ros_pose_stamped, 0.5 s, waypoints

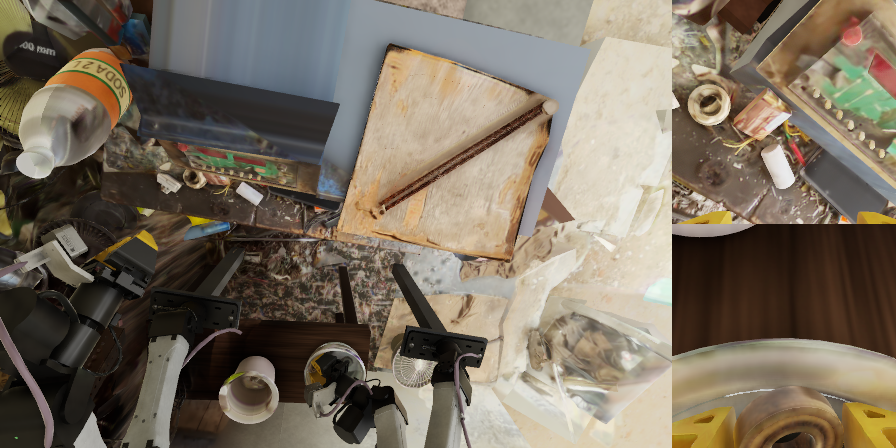R -147 -3 28, 0 79 -61, 99 10 13, 36. L 242 337 351, 63 -9 -77, 50 -72 49, 41. Camera 446 83 907, -21 -8 -97, 18 -98 4
right_pose: {position: {x: -0.1466, y: -0.0027, z: 0.0278}, orientation: {x: -0.580, y: -0.685, z: -0.336, w: 0.285}}
right_gripper: {position: 0.0358}
left_pose: {position: {x: 0.2423, y: 0.3374, z: 0.3509}, orientation: {x: 0.879, y: 0.339, z: 0.293, w: 0.164}}
left_gripper: {position: 0.0406}

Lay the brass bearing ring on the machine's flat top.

right_pose: {position: {x: -0.1500, y: -0.0102, z: 0.0543}, orientation: {x: -0.582, y: -0.685, z: -0.334, w: 0.283}}
right_gripper: {position: 0.0000}
left_pose: {position: {x: 0.2421, y: 0.3372, z: 0.3508}, orientation: {x: 0.879, y: 0.335, z: 0.294, w: 0.167}}
left_gripper: {position: 0.0416}
